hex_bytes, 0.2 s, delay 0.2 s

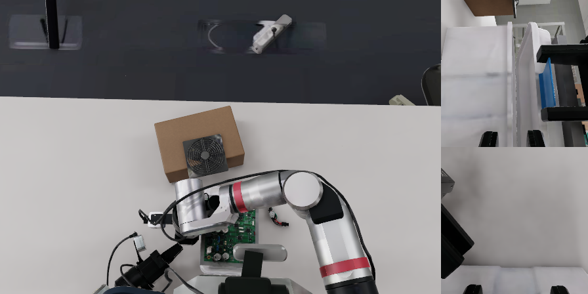R -107 1112 192, -14 99 0, 3 0 100, 48. L -135 1149 133, 76 4 65, 5 -100 0, 19. Camera 1261, -1 93 36, 100 1 0

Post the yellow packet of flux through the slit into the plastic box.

8008008008008008009D581A7F87C6800800800C7E
